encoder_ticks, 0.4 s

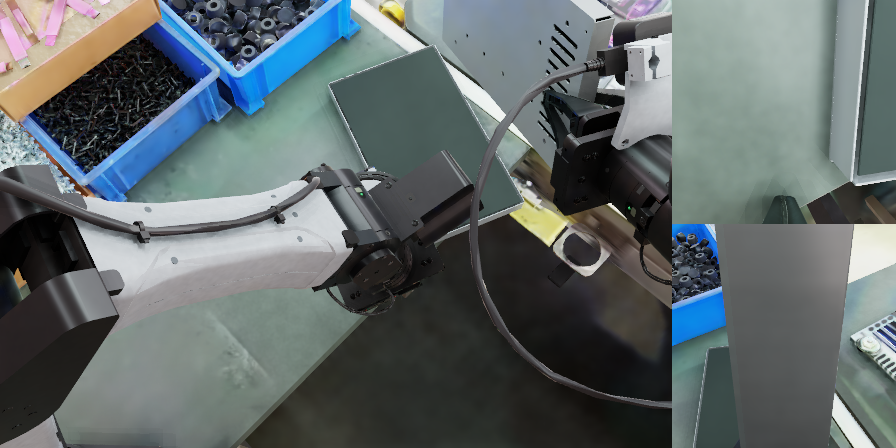R joints 35 52 40 -12 13 11, 288 -150 243, 85 34 -40, 33 -94 -9, 16. L joints -58 112 69 -33 -4 -81, 221 -21 14, 19 -17 -97, 38 -90 23, 0. Camera -4 -1 697, 38 6 -92, 2 -100 -6
2452,2641,2502,1914,2191,2179,16,1390,3320,2833,1672,2006,1127,0

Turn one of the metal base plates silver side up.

2452,2641,2502,1914,2191,2179,0,1480,3304,2819,1689,2028,1221,0
